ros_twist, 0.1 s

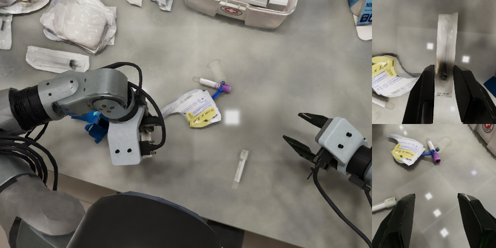R 249 -154 113, 25 79 -56, 95 -31 -1, 41. L 166 105 65, -20 -25 -95, -37 92 -16, 18. Camera 155 4 714, 7 5 -100, 31 -95 -2

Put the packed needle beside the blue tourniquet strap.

right_twist: {linear: {x: 0.000, y: 0.000, z: 0.000}, angular: {x: 0.00, y: 0.00, z: 0.00}}
right_gripper: {position: 0.042}
left_twist: {linear: {x: -0.030, y: 0.049, z: -0.078}, angular: {x: 0.27, y: 0.05, z: -0.72}}
left_gripper: {position: 0.000}
